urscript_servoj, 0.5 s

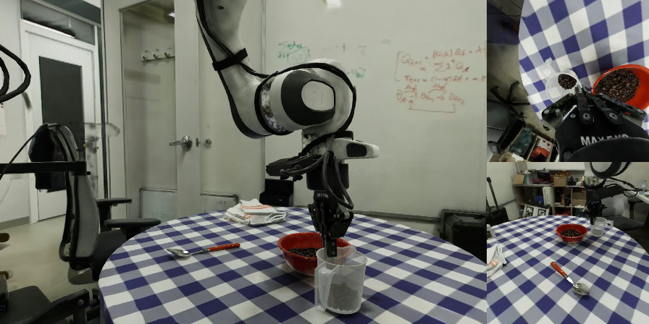R joints -2 26 -14 -123 0 146 22, 537 -168 84, -6 -8 -99, 59 80 -10, 4. Camera 40 -391 294, 75 65 -8, 66 -76 0
servoj([-0.0267, 0.4489, -0.2482, -2.1422, 0.0065, 2.5544, 0.3869])
rq_move(244)

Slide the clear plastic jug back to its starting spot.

servoj([0.0053, 0.4715, -0.2748, -2.1313, 0.0255, 2.5642, 0.4024])
rq_move(255)
